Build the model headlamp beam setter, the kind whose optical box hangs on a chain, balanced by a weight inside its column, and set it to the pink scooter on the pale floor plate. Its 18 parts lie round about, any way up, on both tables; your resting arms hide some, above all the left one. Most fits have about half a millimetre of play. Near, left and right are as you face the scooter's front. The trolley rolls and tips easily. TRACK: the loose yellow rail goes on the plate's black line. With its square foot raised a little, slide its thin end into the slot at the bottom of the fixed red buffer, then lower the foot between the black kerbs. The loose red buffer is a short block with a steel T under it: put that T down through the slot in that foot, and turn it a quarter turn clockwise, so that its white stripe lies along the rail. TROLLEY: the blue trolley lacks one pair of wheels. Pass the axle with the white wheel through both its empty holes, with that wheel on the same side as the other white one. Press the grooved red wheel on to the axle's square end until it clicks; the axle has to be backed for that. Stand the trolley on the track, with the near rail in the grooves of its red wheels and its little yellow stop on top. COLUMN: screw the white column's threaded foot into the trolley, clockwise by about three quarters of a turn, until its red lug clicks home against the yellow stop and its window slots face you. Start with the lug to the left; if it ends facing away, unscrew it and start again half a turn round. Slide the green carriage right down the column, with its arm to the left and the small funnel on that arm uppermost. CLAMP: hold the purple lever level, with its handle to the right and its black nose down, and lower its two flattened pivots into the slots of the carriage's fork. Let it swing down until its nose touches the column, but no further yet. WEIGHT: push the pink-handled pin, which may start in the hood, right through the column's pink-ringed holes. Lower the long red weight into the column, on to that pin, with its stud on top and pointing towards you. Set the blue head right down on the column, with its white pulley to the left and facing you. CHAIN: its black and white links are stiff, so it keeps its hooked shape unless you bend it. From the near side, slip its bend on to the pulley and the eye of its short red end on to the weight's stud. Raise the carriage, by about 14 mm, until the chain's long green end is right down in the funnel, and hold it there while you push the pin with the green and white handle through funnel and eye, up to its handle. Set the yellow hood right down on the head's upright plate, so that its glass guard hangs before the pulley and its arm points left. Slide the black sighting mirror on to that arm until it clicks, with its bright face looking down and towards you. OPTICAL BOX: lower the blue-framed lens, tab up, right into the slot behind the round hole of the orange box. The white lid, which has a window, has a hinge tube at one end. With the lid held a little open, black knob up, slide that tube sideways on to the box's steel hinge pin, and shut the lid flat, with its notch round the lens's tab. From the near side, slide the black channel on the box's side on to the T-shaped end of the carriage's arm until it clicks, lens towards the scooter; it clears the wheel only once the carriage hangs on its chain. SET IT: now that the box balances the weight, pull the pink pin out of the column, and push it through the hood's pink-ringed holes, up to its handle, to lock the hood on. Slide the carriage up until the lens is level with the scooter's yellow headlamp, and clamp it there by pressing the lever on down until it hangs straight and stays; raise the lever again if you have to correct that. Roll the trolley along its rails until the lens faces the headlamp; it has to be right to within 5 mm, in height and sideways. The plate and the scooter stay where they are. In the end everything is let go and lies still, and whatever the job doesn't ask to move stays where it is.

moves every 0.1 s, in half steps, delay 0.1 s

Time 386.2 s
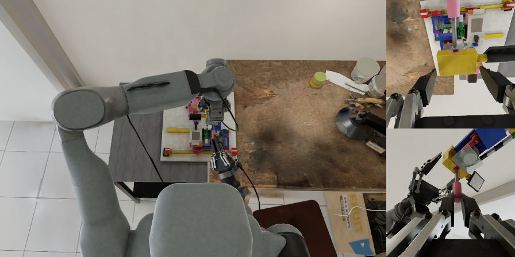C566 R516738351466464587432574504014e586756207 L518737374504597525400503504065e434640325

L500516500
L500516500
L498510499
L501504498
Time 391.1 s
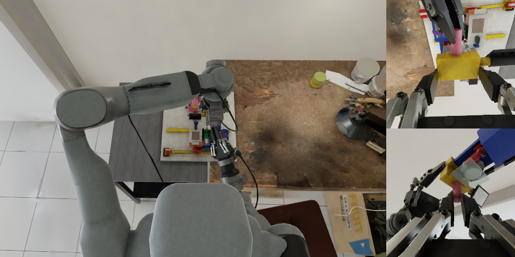C566 R516738362467464587432573504016e585762217 L518739374504597524400503504057e435641326

R500500500500500500515 L499500502500500500507
L500500504
L500500504
L500500504
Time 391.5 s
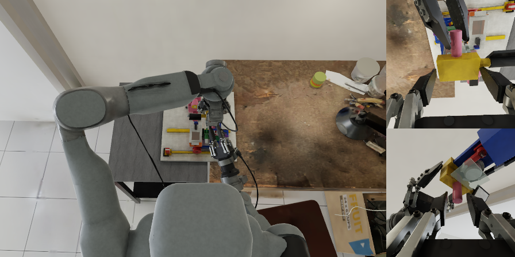C566 R516738362467464587432573504032e585762217 L518739373504597523400503504065e434641326

R503502495 L498494503
R505504492 L499488502
R509510479 L495472497503498499500
R512516470502498497500 L491458492503496499500
R517522470509492487500 L465454480510484499500
R521526478514488478500 L445456472517474496500
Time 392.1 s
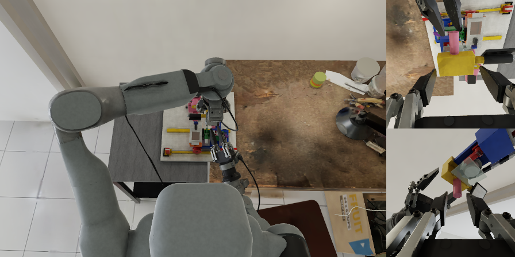C566 R518739358465463586433574504032e589759215 L517734372504597525400503501065e431638323

R523532493523484465500 L415470455520462494500
R521534504530478457500 L395484445523454491500
R525532516533476452500 L385510438518450483500
R526532519533476452500 L388528438515450476500
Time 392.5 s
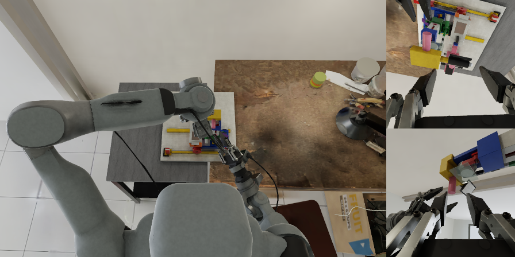C566 R521745356441460570455589512032e604754224 L497729364501591541407515467065e413634311

R526532519533476452500 L395558442507452471500
R526532519533474452500 L405576444502454468500
R528530520533474452500 L422600455488460466500
R529530521535476453500e564450596 L439616461478466467500
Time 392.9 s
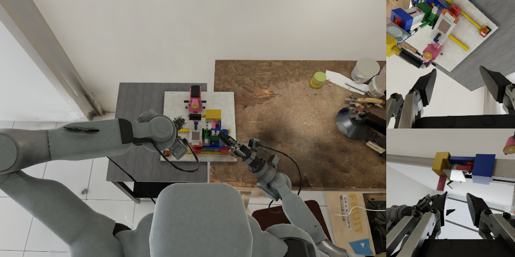C566 R524750357420468550479594526032e615749238 L481739356506589545425534443065e393642301

R526532519533476452500e560444595 L459616476473472471500
R524534518534474451500 L475612484470480476500
R524528518533474452500 L486580496476488485500
R528528520532476454500e529452578 L489552502485492490500
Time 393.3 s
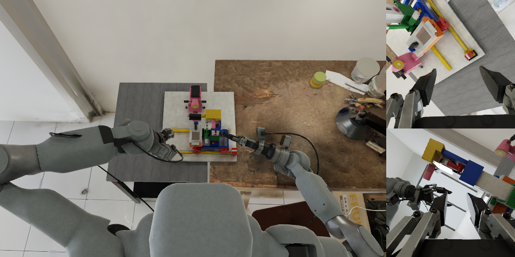C566 R529757360404492525506586551032e625739257 L474762351518594529444534425065e380659297

R526526519534474455500e525448576 L495522504493496496500
R524528518535474453500 L493508503
R526526519535474453500 L498500503
R526524519535476453500
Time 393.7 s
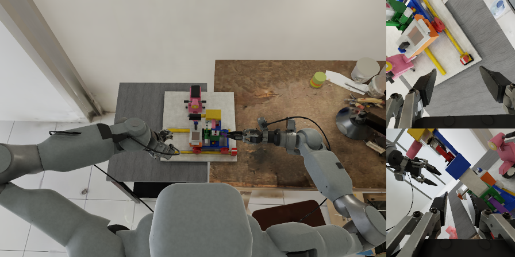C566 R533763362402517509519570569032e629732269 L474765351520594527445533423065e379662297

R526522519535476453500 L498500503
R524520515534474455500e508452550 L498500503
R522520517534474455500e508452548 L498500503
R524524515535472453500 Le506486499
